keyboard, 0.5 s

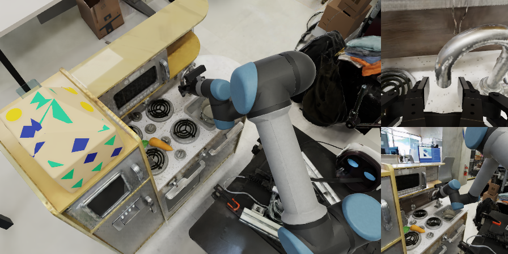R -28 1029 819, -49 64 58, 76 0 65, 34. Camera 1226, 0 86 51, 100 0 0

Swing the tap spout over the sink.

> a3 w4 x3
